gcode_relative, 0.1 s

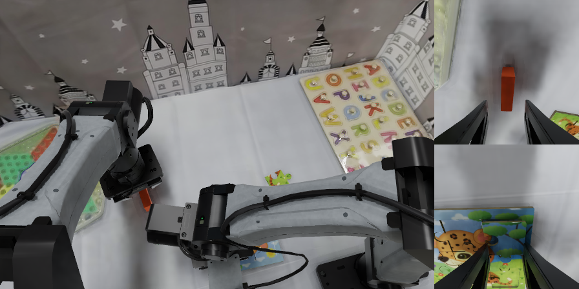R 107 35 22, 0 -2 -100, 5 100 -2, 39. L 253 159 60, -2 1 -100, 20 -98 -1, 41. Camera 7 67 684, 43 -11 -90, -25 -97 0

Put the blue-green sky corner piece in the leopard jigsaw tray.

T1 G91 G1 X0.0 Y0.0 Z0.0 A0.0 B0.0 C0.0 S26.1
T2 G91 G1 X0.0 Y0.0 Z0.0 A0.0 B0.0 C0.0 S40.0
